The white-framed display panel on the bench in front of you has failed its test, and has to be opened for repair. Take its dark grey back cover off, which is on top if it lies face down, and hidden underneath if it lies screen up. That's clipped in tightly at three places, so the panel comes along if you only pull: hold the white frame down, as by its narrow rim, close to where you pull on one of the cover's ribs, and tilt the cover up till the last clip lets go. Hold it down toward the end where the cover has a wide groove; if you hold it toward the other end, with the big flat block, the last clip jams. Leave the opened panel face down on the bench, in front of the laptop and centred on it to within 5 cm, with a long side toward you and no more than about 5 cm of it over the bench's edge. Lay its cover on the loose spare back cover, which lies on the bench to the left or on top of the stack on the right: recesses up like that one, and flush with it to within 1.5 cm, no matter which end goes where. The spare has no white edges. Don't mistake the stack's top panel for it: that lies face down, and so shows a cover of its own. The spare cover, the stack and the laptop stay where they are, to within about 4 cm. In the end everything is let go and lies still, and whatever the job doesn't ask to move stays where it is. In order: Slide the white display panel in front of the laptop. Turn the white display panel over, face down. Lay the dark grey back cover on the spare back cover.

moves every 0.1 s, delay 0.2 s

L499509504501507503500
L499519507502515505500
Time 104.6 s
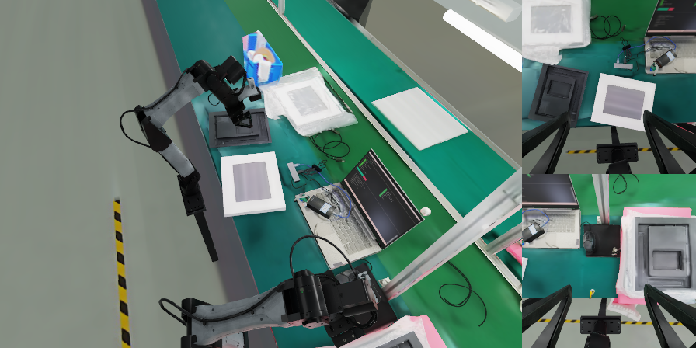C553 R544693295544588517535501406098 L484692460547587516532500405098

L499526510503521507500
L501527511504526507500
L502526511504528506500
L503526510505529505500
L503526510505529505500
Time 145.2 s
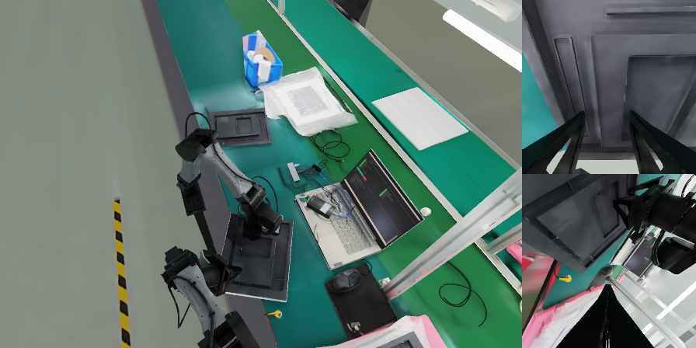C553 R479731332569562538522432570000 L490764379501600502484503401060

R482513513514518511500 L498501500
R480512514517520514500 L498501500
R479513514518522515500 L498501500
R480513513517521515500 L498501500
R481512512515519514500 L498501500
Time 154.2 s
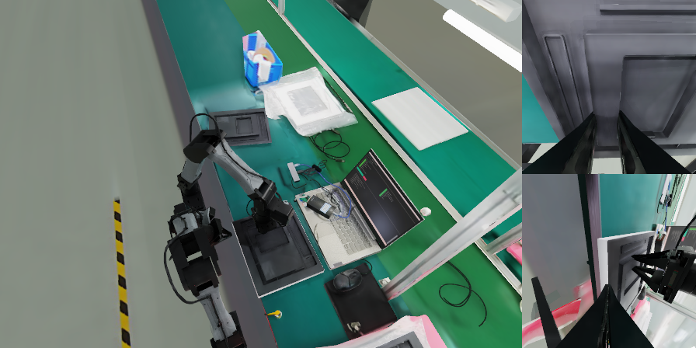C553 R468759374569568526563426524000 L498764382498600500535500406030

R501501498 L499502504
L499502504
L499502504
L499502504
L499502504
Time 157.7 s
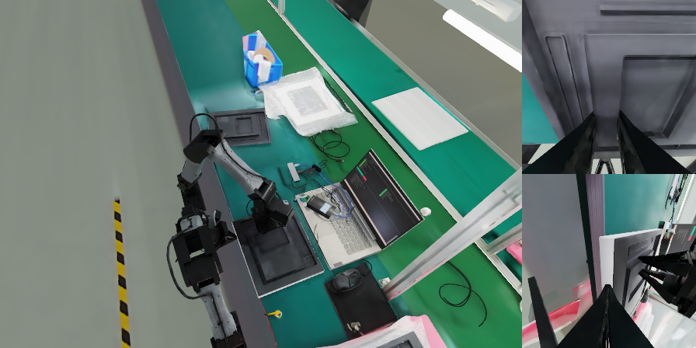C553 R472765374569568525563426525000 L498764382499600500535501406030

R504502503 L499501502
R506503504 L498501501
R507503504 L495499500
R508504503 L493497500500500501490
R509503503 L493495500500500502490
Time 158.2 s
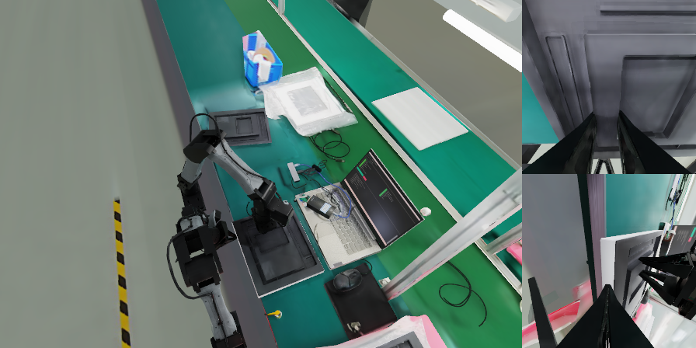C553 R472765374569568525563427525000 L498764382499600500535501406030

R510503502 L494492499499500503490
R510503502 L495488498498500504490
R510502502 L495485498498500505490
R510502500 L497483498498500504490
R510501498 L498483496496499504490
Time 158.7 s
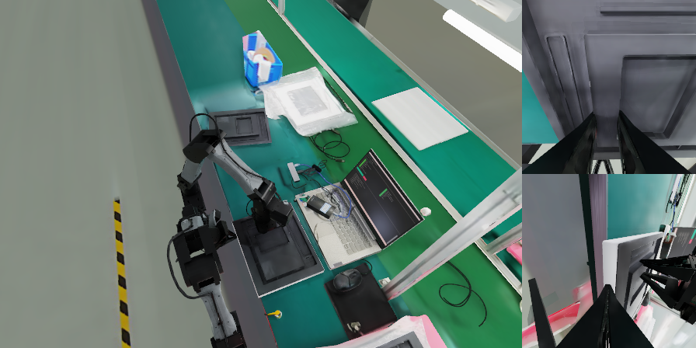C553 R472766376568568527564427525000 L498763383499600503535503406030

R509501498 L498484494494499504490
R508501498 L500483493494499503490
R507500498 L501482492493500502490
R506500499 L501482491493500501490
R506500499 L500484491492499501490
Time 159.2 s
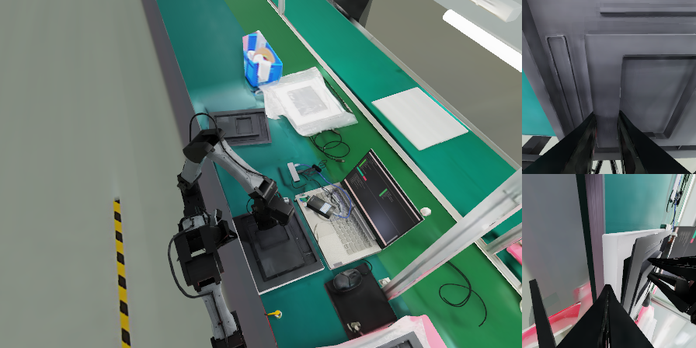C553 R473766376568569526564427524000 L498761384499600507534507406030

R506500499 L500485491492499501490
R506500499 L500485490492499501490
R506500499 L500485490492499501490
R506500499 L500485490492499501490
R506500499 L500486490492499501490
R506500499 L501488489492500501490
R506500499 L502490485491500500490
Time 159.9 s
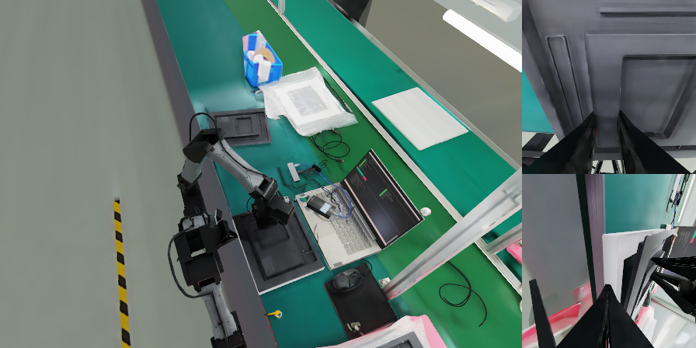C553 R473766376568569526564427525000 L498759386497600509535509407030

R506500499 L502490484490500500490
R506500499 L502491484490500500490
R505500499 L501492486491500500490
R505500499 L499496489493500501490
R505500499 L497501492496500502490
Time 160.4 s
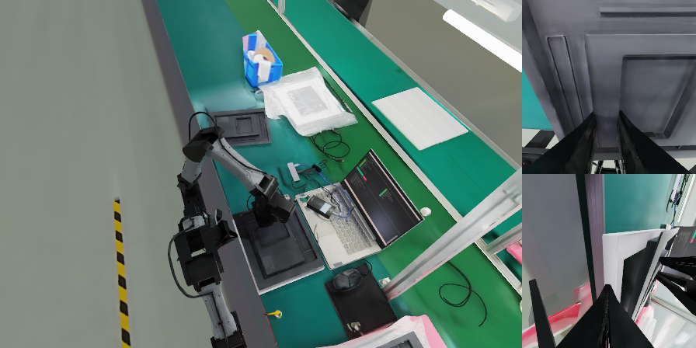C553 R473766376568568526564427525000 L499757385499600505535506406030

R505500499 L498503495
R505500499 L499503497
R505500499 L500502499
R505500499 L500503499
R505500499 L500503500
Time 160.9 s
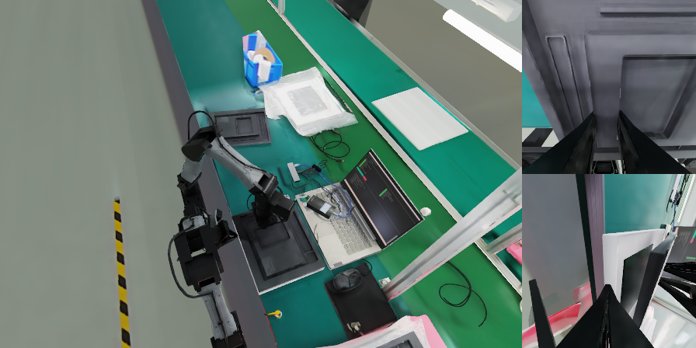C553 R473766376568568526564427525000 L498756383497600501535502406030

R505500499 L500503500
R505500499 L500503500
R505500499 L499503500
R505500499 L499502500
R505500499 L499502500
R505500499 L499502501
R505500499 L500502501
R498494497 L498494513501500499490
R491488495 L496485525
R485484496 L493478533501500498490
R477478501506500502500 L489476542
R471474501508500503500 L485481546501500499490
R469472498508499504500 L482488547
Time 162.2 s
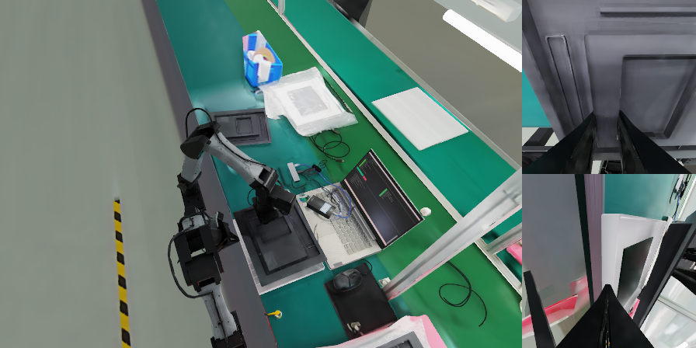C553 R474764371572567520561426528000 L499751389500600500537500407030

R468467499509500505500 L480492548502500502490
R469463499510500506500 L480494548
R468461499512501507500 L480494548502501501490
R472468502512501508500 L483496534
R477477505511501508500 L482497533502502501490
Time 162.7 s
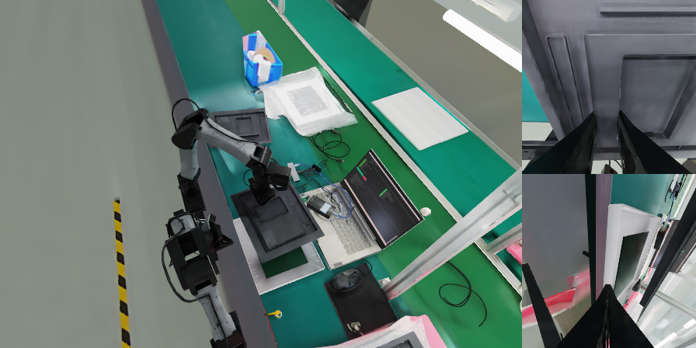C553 R468758366574565519558425531000 L496748408500600500542500409030

R482483506509500507500 L480497537
R484484505508500507500 L478496545501501502490
R484484506507499507500 L482497532
R484484506507499506500 L481498530501503502490
R486487505506499506500 L478499533500502502490
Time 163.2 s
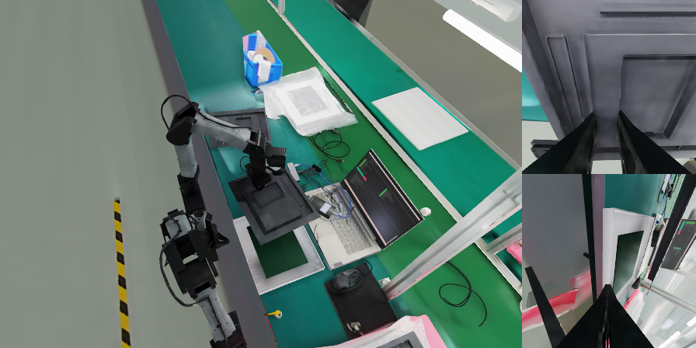C553 R466755366573565521560425527000 L493746422502600501544500410030

R491493502503500504500 L475498541
R496498500 L473498541500497502490
L472500538500493502490
L471501535500490503490
L470502535499488503490
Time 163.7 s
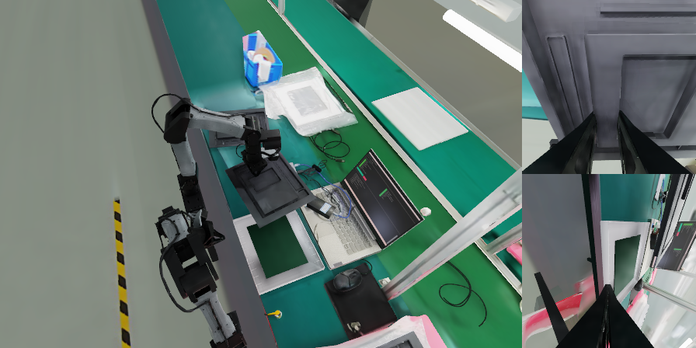C553 R462752368569568525563426524000 L489745438502600502550501414030

L469502535499487503490
L470503533499487502490
L470503531499487502490
L469503531499487502490
L470503529499487502490
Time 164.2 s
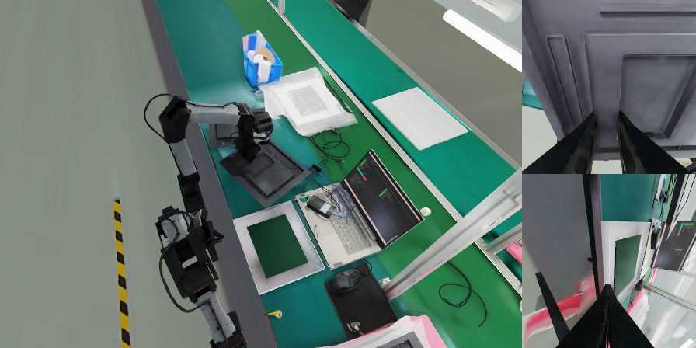C553 R462752368569568525564427524000 L481745455501600502568501427030

L471503529499487502490
L472504530498486502490
L474504530498487502490
L476504532498486502490
L479503534499486501490
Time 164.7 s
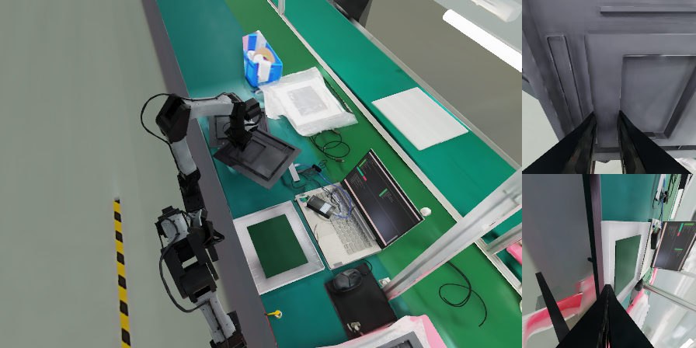C553 R462752368569568525564427524000 L471745470499600502584501445030

L481501533500486500490
L482503534500486500490
L482505536500485500490
L484505533500486500490
L484506533500484500490
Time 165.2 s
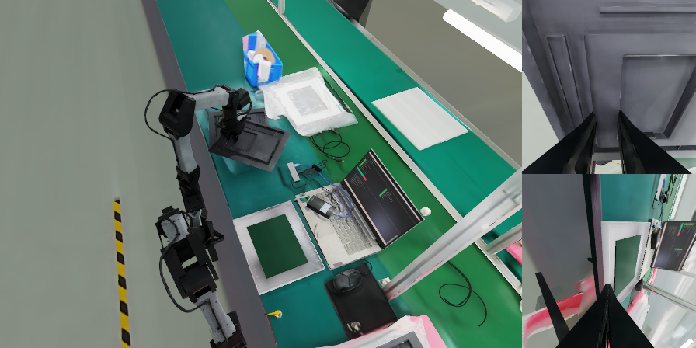C553 R462752368569568525564427524000 L464747485498600500594502465030

L483506534500483500490
L484506532500483500490
L483507532500482500490
L484507532500482500490
L485507530500483500490
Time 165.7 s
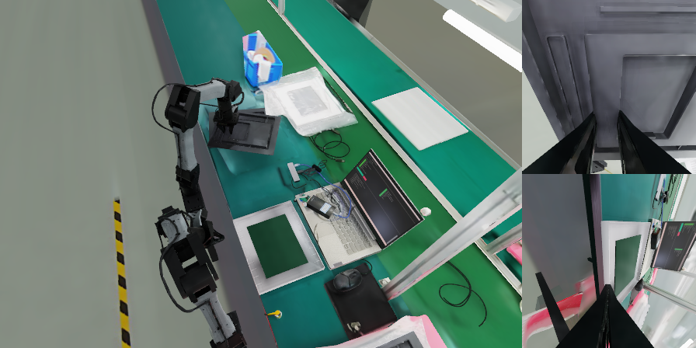C553 R462752368569568525564427524000 L458750499498600500599502485030

L487508525500485500490
L489509520500487500490
L491508517500489500490
L491507514500491500490
L493507511500494500490
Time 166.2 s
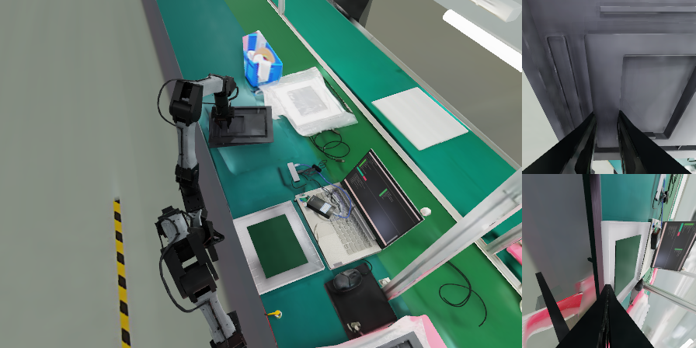C553 R462752368569568525564427524000 L453753509498600499600502504030

L494507508500496500490
L495507506
L495508505
L495508506
L495508505
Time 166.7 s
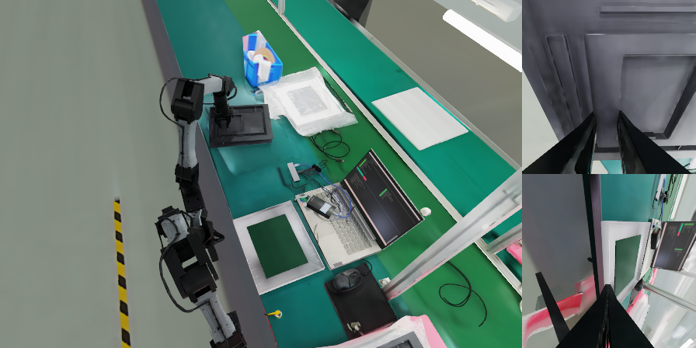C553 R462752368569568525564427524000 L452756513498600499600502508030

L495505503
L496502502
L497501501
L497501501
L497500501
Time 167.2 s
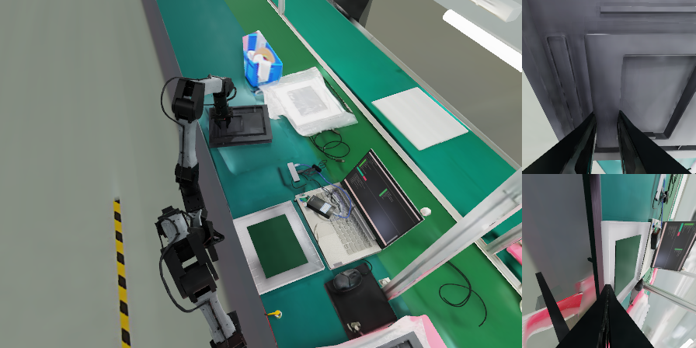C553 R462752368569568525564427524000 L452758514498600499600502509030

L497500501
L497501501
L498500501
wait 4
L499503500
L499506501500499500490
L499507500
L499509498
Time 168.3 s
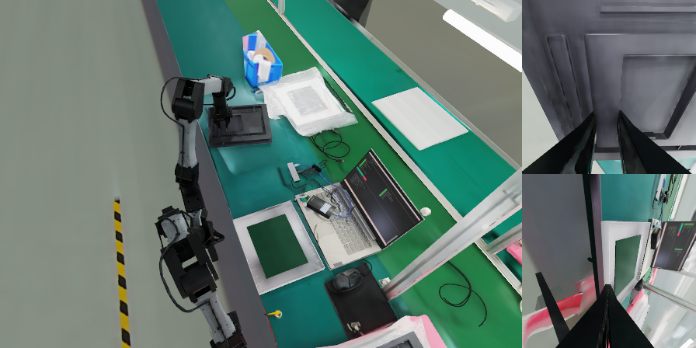C553 R462752368569568525564427524000 L451759515498600500599502510030

L499510496
L498511495
L497510493
L497509491497500501490
L497508491497500501490
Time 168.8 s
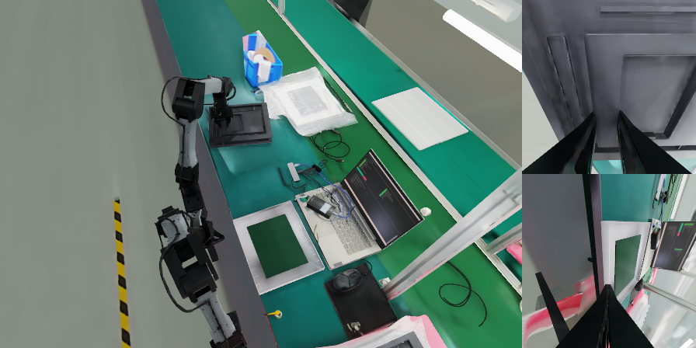C553 R462752368569568525564427524000 L451760517499600502599501510030

L497507490497499501490
L497507490497500501490
L497507490497500501490
L498506492
L499503495
L499501498
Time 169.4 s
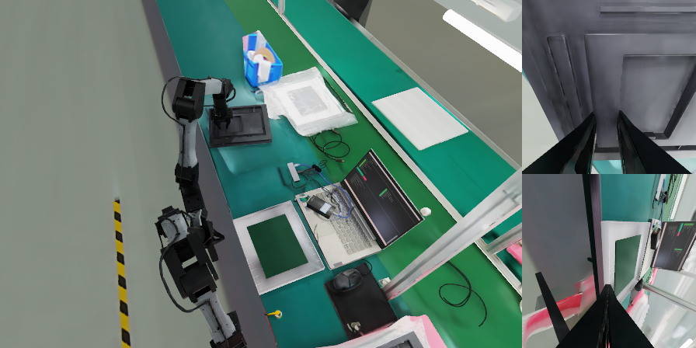C553 R462752368569568525564426524000 L451762515498600500599502510030

L499501498
L499500498
L500500498
L500500498
L500500498
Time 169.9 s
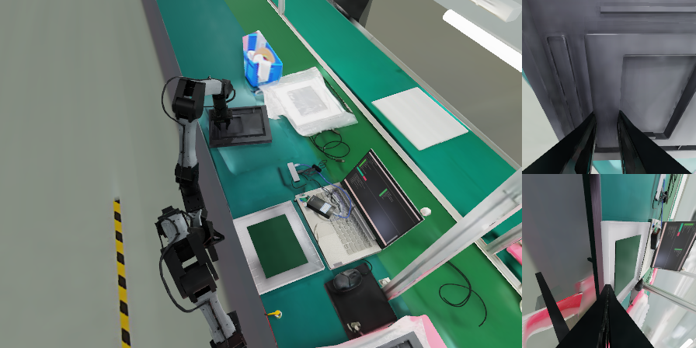C553 R462752368569568525564426524000 L451762515499600500599501511030

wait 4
L500500499499500501529
L500500499499500501529
L500499500500500500523
hold
hold
hold
L500497501
L500494501
L501484502
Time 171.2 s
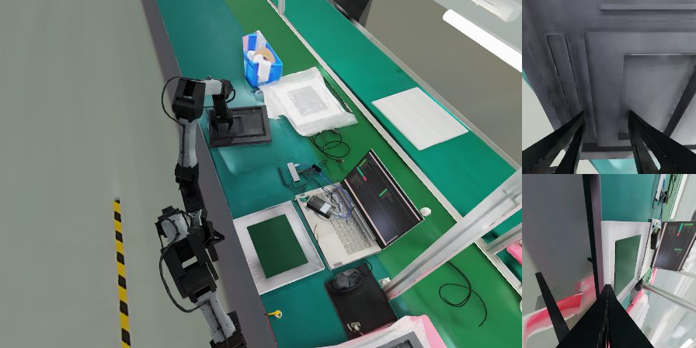C553 R462752368569568525564426524000 L451762514499600499599501511057

L501473504
L500461502504500499500
L500453500507500498500
L498449493507500498500
L496449489507500498500
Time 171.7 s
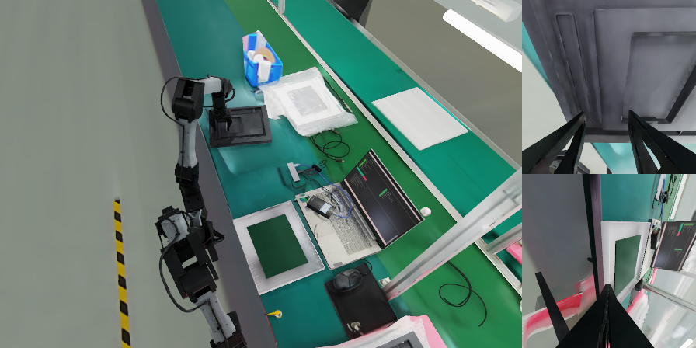C553 R462752368569568525563426524000 L449755509497600493599504510057

L498464496507500498500
L501479504506500498500
L502490506504500499500
L502494506
L502494506
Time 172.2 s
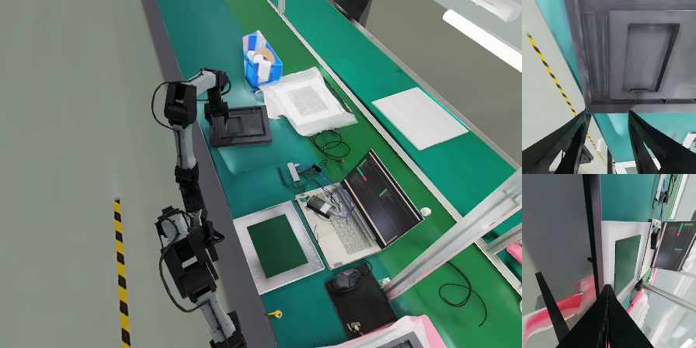C553 R462752368569568525563426524000 L448744505498600497599502511057

L501494506
L501494506
L501494506
L501496504
L501498502
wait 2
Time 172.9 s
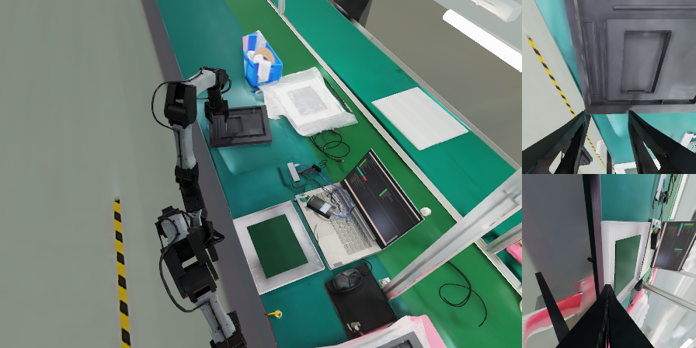C553 R462752368569568525563426524000 L448742506499600499599501511057

R500500500500500500540
R500500500500500500540
R500500500500500500540
R500500500500500500540
R500500500500500500540
R500500500500500500529
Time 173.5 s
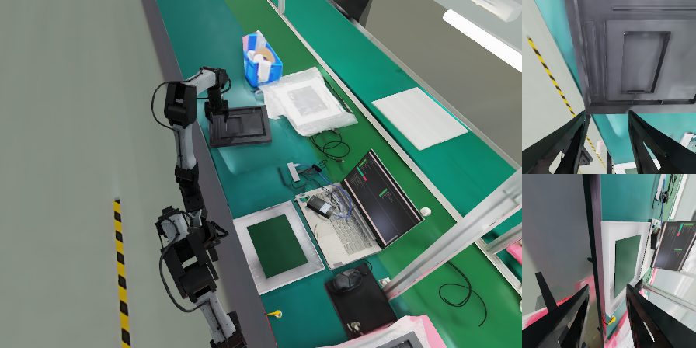C553 R462752368569568525563426524069 L448742507499600500599501511057

R500500500500500500514
hold
hold
hold
hold
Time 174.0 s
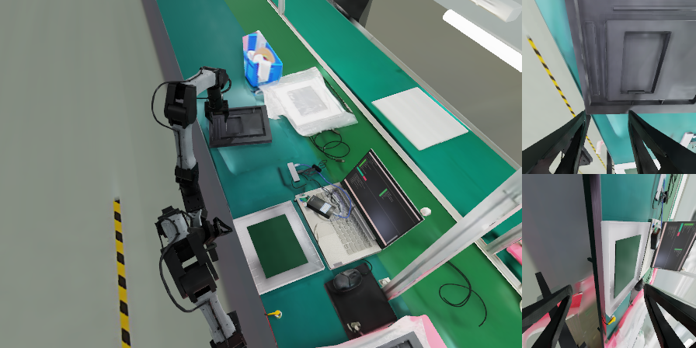C553 R462752368569568525563426524097 L448742507499600500599501511057

hold
hold
hold
hold
hold
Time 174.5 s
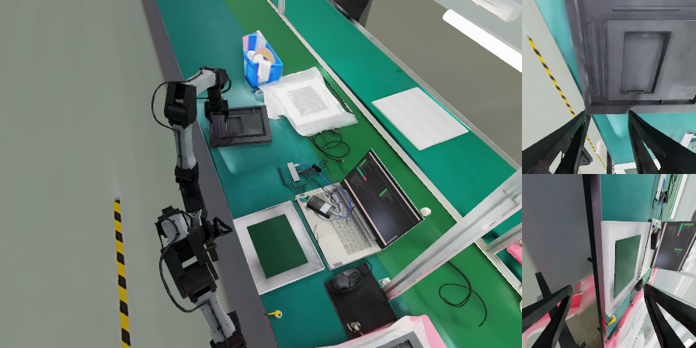C553 R462752368569568525563426524097 L448742507499600500599501511057

hold
hold
hold
hold
hold
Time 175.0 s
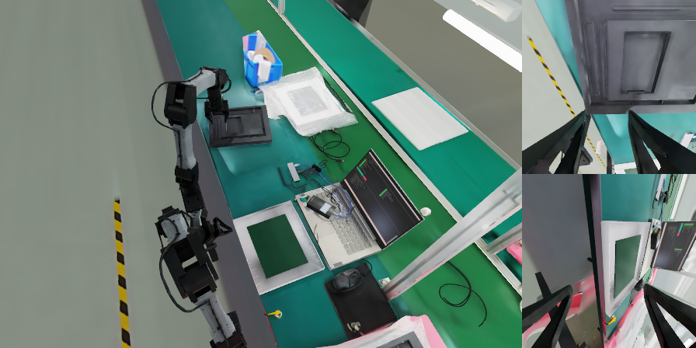C553 R462752368569568525563426524097 L448742507499600500599501511057

done
